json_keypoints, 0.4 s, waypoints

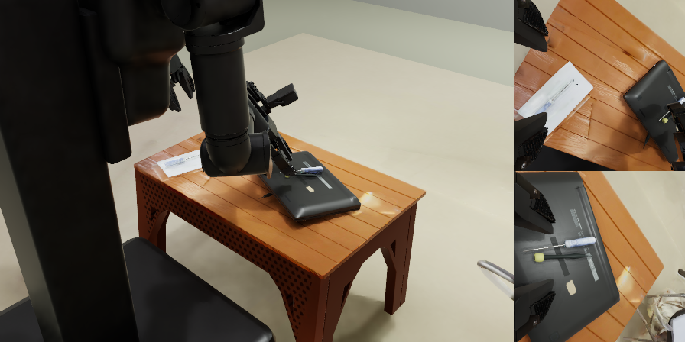R 392 -90 71, 41 -40 -82, -70 -72 0, 66. L 331 257 157, 19 -36 -91, -88 -47 0, 82. Camera -545 -827 800, 62 58 -53, 68 -74 0
{"right": {"points": [341.9, -42.1, 169.5, 421.5, -59.5, 71.5, 361.6, -121.1, 71.4]}, "left": {"points": [308.7, 300.7, 266.5, 286.1, 233.3, 157.1, 376.7, 281.1, 156.9]}}

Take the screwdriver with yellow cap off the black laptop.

{"right": {"points": [346.5, -47.2, 160.1, 426.3, -64.9, 62.3, 366.3, -126.4, 62.3]}, "left": {"points": [308.5, 300.5, 266.3, 285.8, 233.2, 156.9, 376.4, 280.9, 156.7]}}
